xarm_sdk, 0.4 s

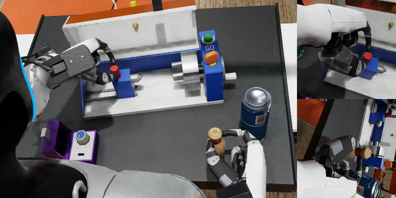R 236 -178 95, 69 72 -10, 72 -69 2, 17, tips 11 87 182, 0 120 181, -11 83 117, -28 85 117, -46 87 119. L 398 37 93, 15 -56 -81, -99 -13 -9, 17, tips 6 -85 182, -4 -120 178, -16 -83 118, -33 -83 117, -51 -87 118. Camera -117 -199 740, 55 19 -81, 11 -98 -16
right.set_servo_cartesian([236.4, -178.4, 94.8, 169.1, -83.9, 57.2])
right.set_gripper_position(154)
right.move_thumb(10.5, 87.3, 181.6)
right.move_index(-0.2, 120.1, 180.9)
right.move_middle(-10.7, 82.5, 116.6)
right.move_ring(-28.0, 84.6, 116.9)
right.move_little(-46.0, 87.2, 119.1)
left.set_servo_cartesian([398.0, 36.9, 93.0, -173.9, -35.1, -86.2])
left.set_gripper_position(143)
left.move_thumb(6.1, -85.4, 182.1)
left.move_index(-4.1, -120.3, 178.4)
left.move_middle(-15.6, -83.4, 117.7)
left.move_ring(-33.0, -83.3, 116.9)
left.move_little(-50.8, -87.1, 117.9)

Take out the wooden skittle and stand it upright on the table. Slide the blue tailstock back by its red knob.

right.set_servo_cartesian([228.9, -183.7, 83.0, 183.1, -84.1, 42.8])
right.set_gripper_position(0)
right.move_thumb(10.5, 87.1, 181.6)
right.move_index(-0.2, 120.1, 180.8)
right.move_middle(-10.7, 82.6, 116.5)
left.set_servo_cartesian([397.9, 36.9, 93.0, -173.8, -35.2, -86.3])
left.set_gripper_position(0)
left.move_thumb(6.1, -85.5, 182.0)
left.move_index(-4.1, -119.8, 178.2)
left.move_ring(-33.0, -83.3, 116.8)
